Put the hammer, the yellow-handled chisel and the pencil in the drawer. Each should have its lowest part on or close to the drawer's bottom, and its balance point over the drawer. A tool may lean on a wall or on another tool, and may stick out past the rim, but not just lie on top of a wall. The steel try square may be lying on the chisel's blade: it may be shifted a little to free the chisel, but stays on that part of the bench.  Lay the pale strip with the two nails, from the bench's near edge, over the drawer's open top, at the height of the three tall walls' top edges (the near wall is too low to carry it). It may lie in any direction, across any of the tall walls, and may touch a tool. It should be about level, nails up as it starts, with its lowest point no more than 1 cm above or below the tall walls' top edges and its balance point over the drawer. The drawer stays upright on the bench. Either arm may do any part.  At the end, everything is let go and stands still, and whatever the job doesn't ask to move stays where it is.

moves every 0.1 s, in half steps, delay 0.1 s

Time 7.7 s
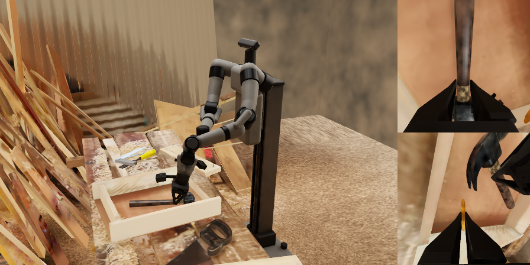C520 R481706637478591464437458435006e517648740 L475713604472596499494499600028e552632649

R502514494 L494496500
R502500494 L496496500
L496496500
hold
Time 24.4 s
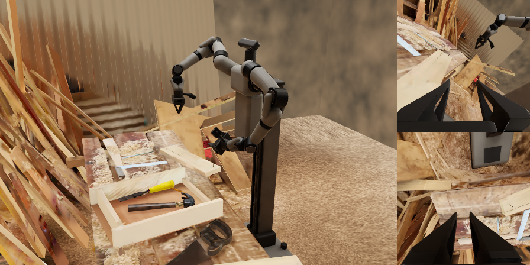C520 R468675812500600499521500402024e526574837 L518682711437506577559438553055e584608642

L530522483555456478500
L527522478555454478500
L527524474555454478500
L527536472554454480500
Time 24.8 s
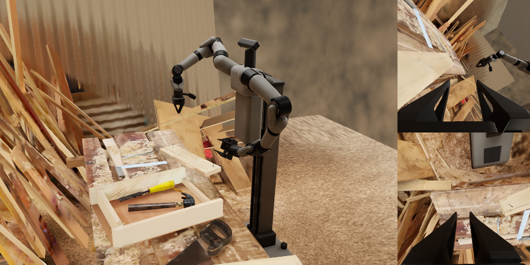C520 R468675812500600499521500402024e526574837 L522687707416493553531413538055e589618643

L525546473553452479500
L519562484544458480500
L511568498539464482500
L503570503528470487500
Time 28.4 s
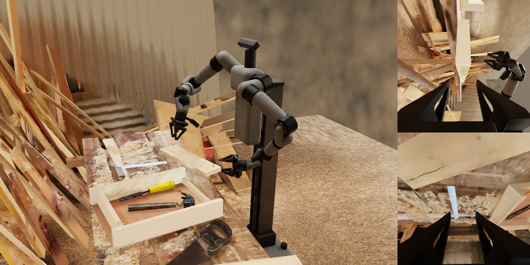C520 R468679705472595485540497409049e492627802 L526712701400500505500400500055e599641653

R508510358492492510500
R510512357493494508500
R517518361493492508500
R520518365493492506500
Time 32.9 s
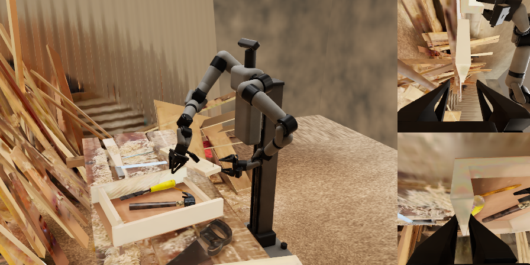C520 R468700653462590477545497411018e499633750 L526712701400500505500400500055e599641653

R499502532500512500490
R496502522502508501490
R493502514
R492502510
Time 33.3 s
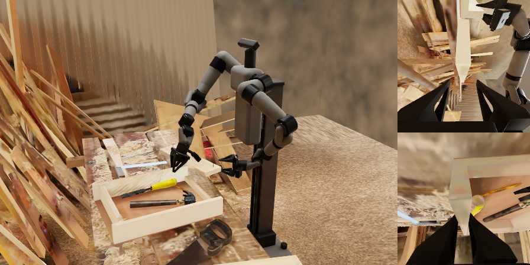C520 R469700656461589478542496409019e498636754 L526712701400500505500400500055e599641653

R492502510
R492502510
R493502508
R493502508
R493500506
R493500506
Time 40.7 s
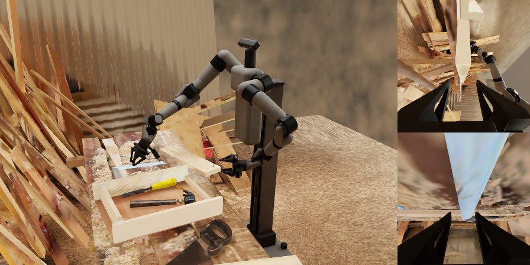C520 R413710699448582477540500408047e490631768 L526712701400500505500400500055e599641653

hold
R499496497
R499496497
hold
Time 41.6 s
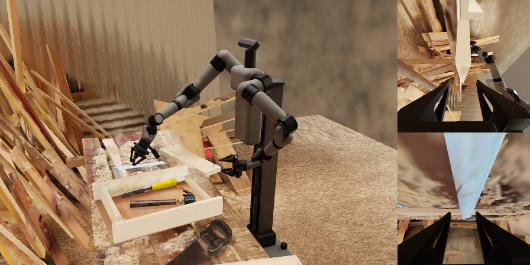C520 R412709699447581477540500408050e490631769 L526712701400500505500400500055e599641653

R512500485500498500500
R514500480
R513502483
R509506488
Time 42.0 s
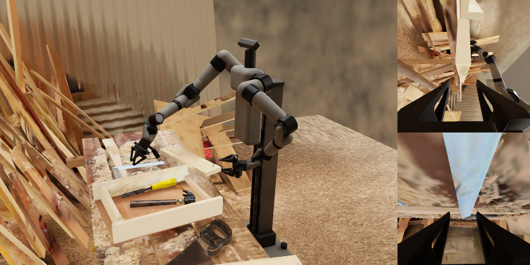C520 R413709698446581478540501408051e490631769 L526712701400500505500400500055e599641653

R509508488
R503510491
R500514496
R501516496e501488479
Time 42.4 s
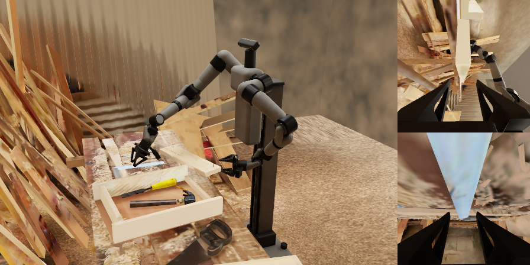C520 R414710697447581478541501409051e491631768 L526712701400500505500400500055e599641653

R503514492e501486479
R503506492
R500494487
R500494489
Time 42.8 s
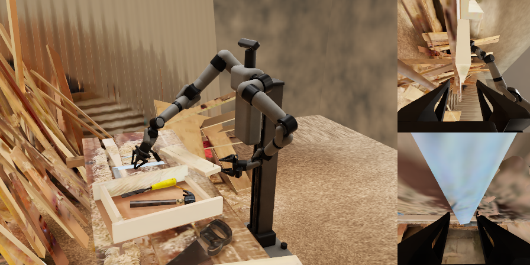C520 R414714698447582478540501409051e491631765 L526712701400500505500400500055e599641653

R500496494
R500496494
R500496496
R500496496
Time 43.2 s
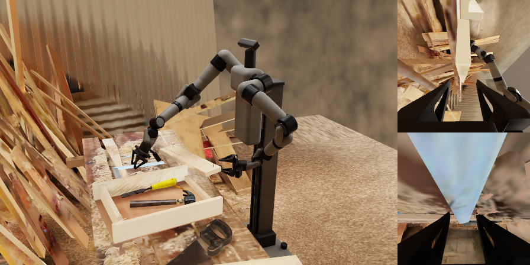C520 R414713697447582477540501409051e491630765 L526712701400500505500400500055e599641653

hold
hold
hold
hold
R503498497498500499460
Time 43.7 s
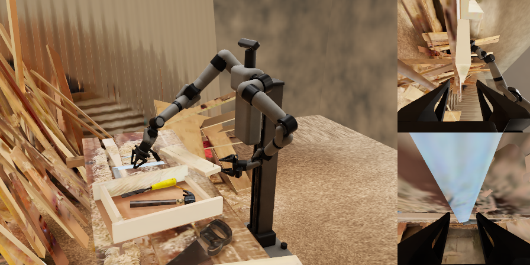C520 R414713697447581477541501409051e491630765 L526712701400500505500400500055e599641653

R504494495498500499460
R503494497500500500462
R498496499502500501471
R496498505502500501471
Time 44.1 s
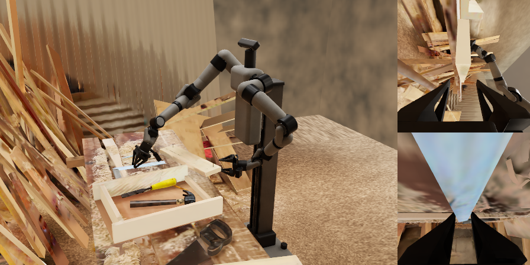C520 R415712695448582475541499409030e491630765 L526712701400500505500400500055e599641653

R496498505502500501471
R496498505
R497498503
R497498503
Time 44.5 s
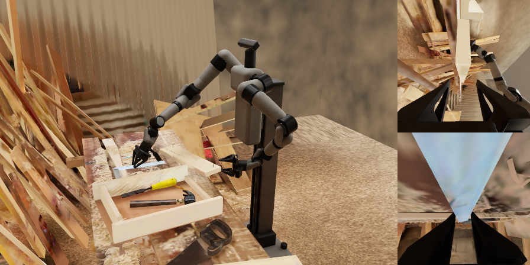C520 R415712695448582476541499409030e491630765 L526712701400500505500400500055e599641653

R496500505
R497498503
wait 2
R501484498
R502470501
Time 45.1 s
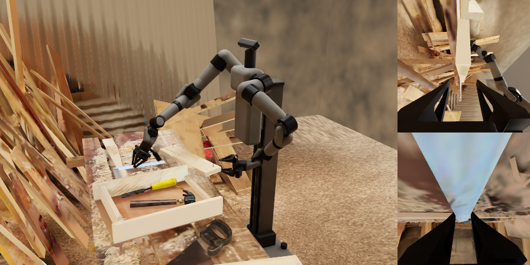C520 R415712695448582477541500409030e490629766 L526712701400500505500400500055e599641653

R500456500
R500454500
R500458500
R503466499
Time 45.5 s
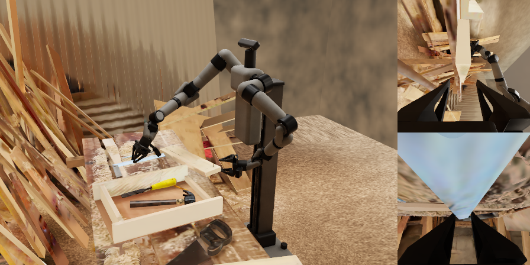C520 R415704696447582477541500409030e489628770 L526712701400500505500400500055e599641653

R503480499
R503492497
R503498497
R506500496
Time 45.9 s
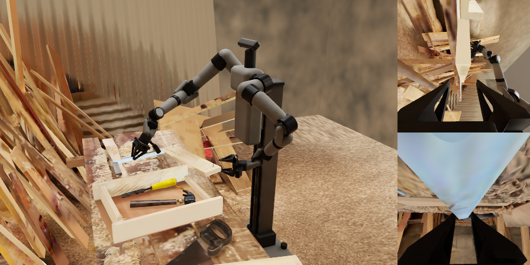C520 R414701696447582477541500409030e488627772 L526712701400500505500400500055e599641653

R504500495
R504498495
R504498495
R501498496
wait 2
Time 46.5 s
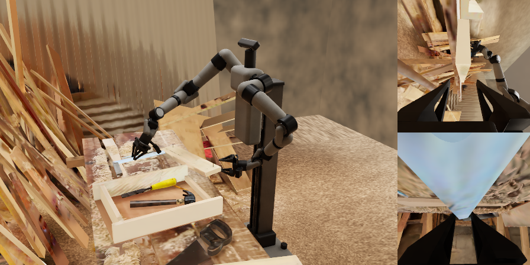C520 R415701696447582476541500409030e488627773 L526712701400500505500400500055e599641653

hold
R492500521500496500490
R487500542502490501490
R478500564502488501490
R473498573503486503490
R473496573503484503490
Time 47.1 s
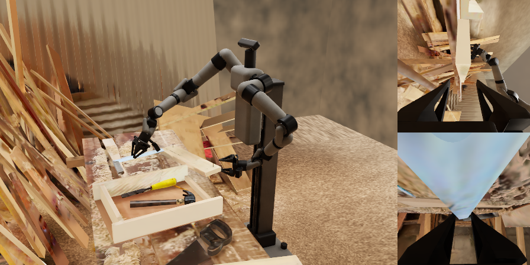C520 R413702704449582473547500412030e488625778 L526712701400500505500400500055e599641653

R476494572501484503490
R476496570501484503490
R476498572503486503490
R474498571504486501490
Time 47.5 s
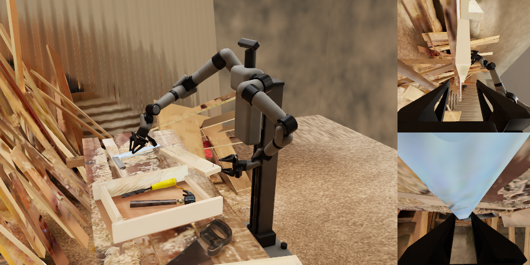C520 R409701717452581468557501418030e487622785 L526712701400500505500400500055e599641653

R472498575504486501490
R474504569501488503490
R480510559501490503490
R491524535502494501490
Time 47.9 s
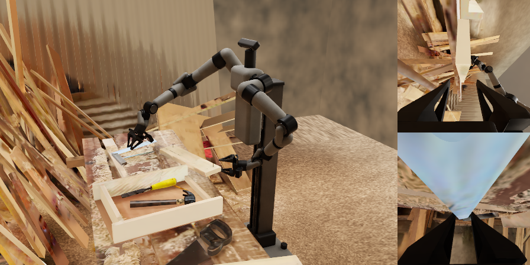C520 R404701730454581464564503424030e487620788 L526712701400500505500400500055e599641653

R497536514e499500468
R501536503e499498461
R507524486
R507522488
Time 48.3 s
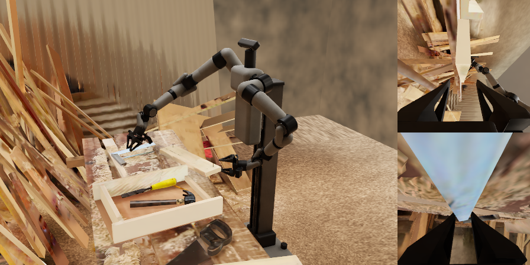C520 R402706735453581465565505424030e487620784 L526712701400500505500400500055e599641653

R507526492
R507520498e501502475
R509516499e500500483
R508512501
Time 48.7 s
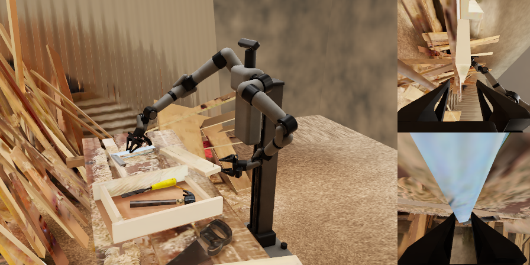C520 R402708734453580464565504424030e487620781 L526712701400500505500400500055e599641653

R508512501
R509510499
R509510499
R508508501
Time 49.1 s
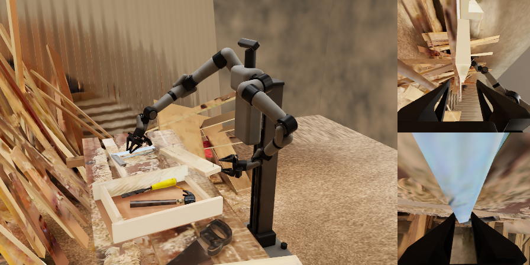C520 R402708734453581464565504424030e487620780 L526712701400500505500400500055e599641653

R506506502
R504506501
R504506501
R504506500
hold
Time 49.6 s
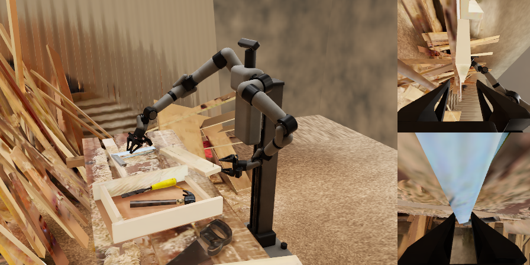C520 R402709734453581464565504424030e487620780 L526712701400500505500400500055e599641653

hold
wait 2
R501498498500500500523
R501498498500500500523
R499500502500500500521
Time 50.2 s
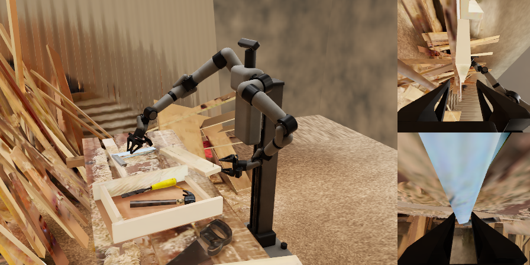C520 R402709734454581464565504424039e487620780 L526712701400500505500400500055e599641653

R497498501500500500505
hold
hold
hold
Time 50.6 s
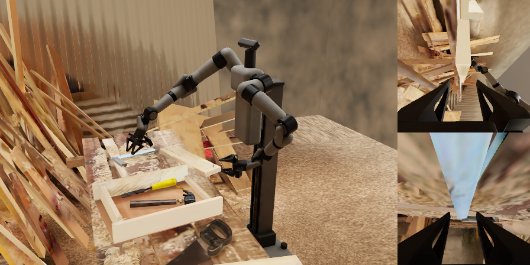C520 R403709733454581464566504425051e487620780 L526712701400500505500400500055e599641653

R497498501
hold
R505486504
R509474510
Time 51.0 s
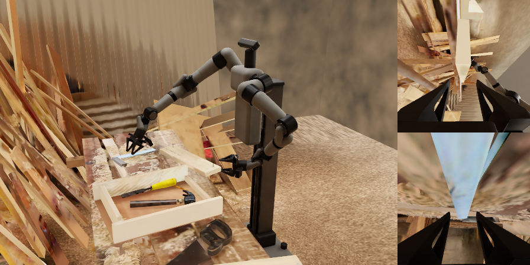C520 R403709733455581464566504425051e487620781 L526712701400500505500400500055e599641653

R515454518
R514440537 Le518504504
R524422545 Le521504506
R531410550 L503502503
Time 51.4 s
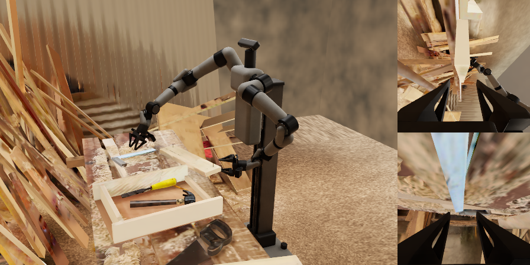C520 R408701734455581463567503426051e488613792 L525712700400499504501400500055e600641653

R542416571504508495500 L504502506
R552428590508514490500
R565456612511520483500 L497500497
R575472621512522479500 Le519502505
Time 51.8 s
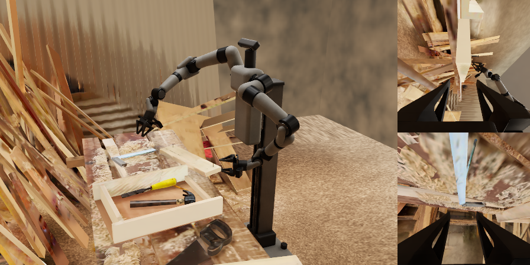C520 R419686746458585467563501422051e493598808 L526713701400500504500400499055e601642654

R578480625513524477500 Le519502505
R580480623513524477500 L505502504
R580476619511524476500 L503502499501496498500
R580478619511524476500e564462558 L490500486498492499500
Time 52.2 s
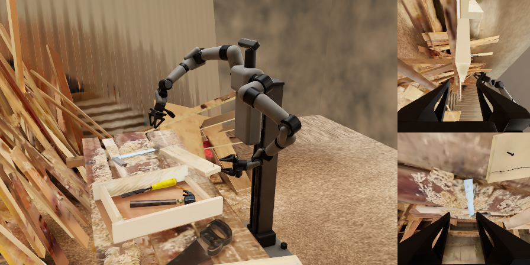C520 R435682769470593480551498414051e503587821 L526712701400500504500400499055e603642654

R580478619513524477500e565468554 L473498486500494500500
R584480618511524476500 L460498494
R586484615511524476500 L453498500e508522514
R584482612511524476500 L449494498e507524515
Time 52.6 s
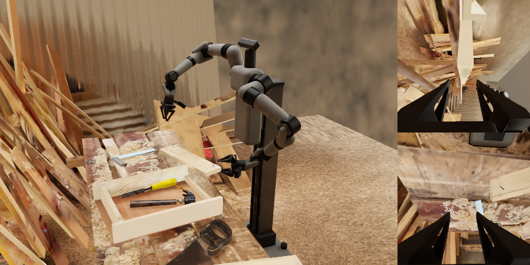C520 R452679791484598491537497407051e515580830 L522713700400501502498400499055e603643655

R570480594509520480500 L456494505
R560484580508518484500 L465500513
R543490556507512488500 L459496506
R533494542505510491500 L460496500
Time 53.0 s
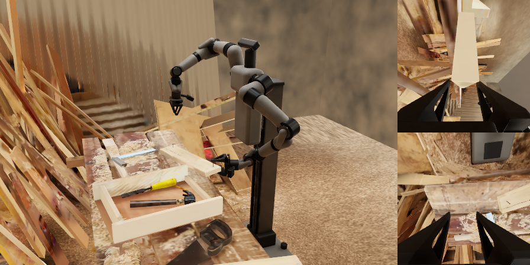C520 R465675809496600499525499403051e524576834 L514713701400501501499400498055e603647657

R518496521501506496500 L474496497
R510498512 L487496495
R505500504 L494498493
R506500502 L496498494
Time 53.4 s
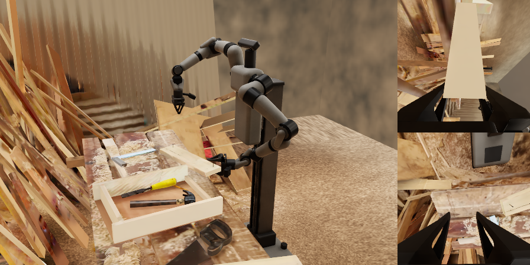C520 R468675812499600500522500402051e527575835 L511713702400501501499400498055e601648658

R506500502 L496498494
R504500501 L496498494
L497498497
hold
L500500500498498499460
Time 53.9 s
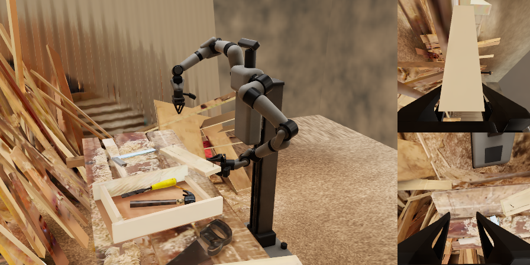C520 R468675813499600500522500402051e527575835 L510712701400500501500400499055e601648658

L500500500498498499460
L501500498500500500460
L498498499499500502477
L498498499499498502476
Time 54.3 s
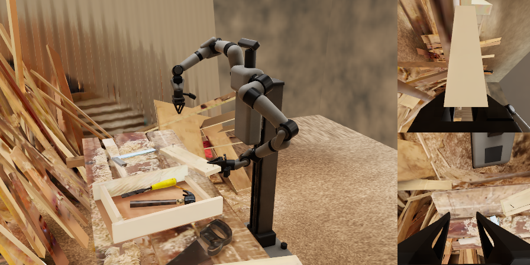C520 R468675813499600500522500402051e527575835 L510713701400501501499400500024e602648658

L499498497499500502476
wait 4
L497476501
L497454503
L493414508
L484384509
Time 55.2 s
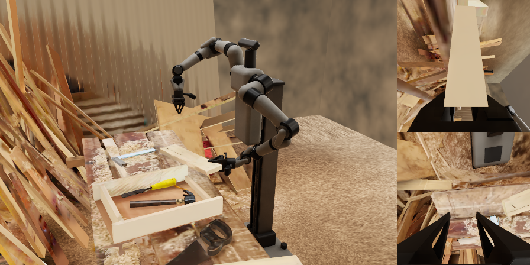C520 R468675813499600500522500402051e527575835 L511709701400503501497400499024e602645656

L474368501
L472372494
L459400478
L443422468
